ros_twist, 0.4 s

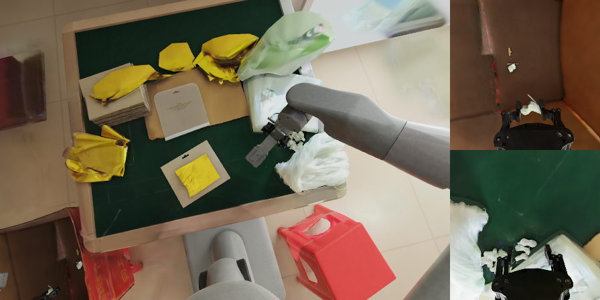R 410 -269 47, 0 -1 -100, 81 59 0, 57. L 84 620 -65, 12 -5 -99, 11 -99 7, 34. Camera 284 -70 703, 19 -4 -98, -24 -97 -1

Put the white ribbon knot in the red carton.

right_twist: {linear: {x: 0.001, y: -0.001, z: 0.003}, angular: {x: 0.00, y: -0.01, z: 0.00}}
right_gripper: {position: 0.057}
left_twist: {linear: {x: -0.014, y: 0.024, z: -0.142}, angular: {x: 0.22, y: 0.04, z: 0.00}}
left_gripper: {position: 0.000}
